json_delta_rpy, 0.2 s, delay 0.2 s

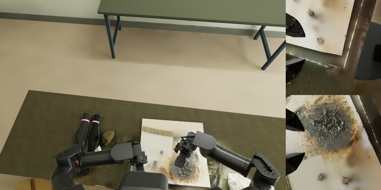R 321 -242 137, 0 -1 -100, 47 88 -1, 46. L 266 22 123, 0 0 -100, -16 99 0, 46. Camera 27 4 1374, 50 0 -87, 0 -100 1

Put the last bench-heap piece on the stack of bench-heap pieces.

{"done": true}
